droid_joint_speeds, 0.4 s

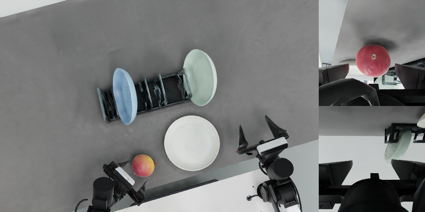R joints 1 2 0 -8 -1 -1, 237 -292 120, 98 5 -19, -5 100 0, 89. L joints -25 50 19 -16 27 26, 187 130 64, 35 -67 -66, 88 48 -1, 88. Camera 172 54 1327, 17 -5 -98, -27 -96 0

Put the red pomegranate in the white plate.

[0.00, 0.00, 0.00, 0.00, 0.00, 0.00, 0.00, -0.13, 0.27, -0.07, 0.39, -0.09, -0.11, 0.00]
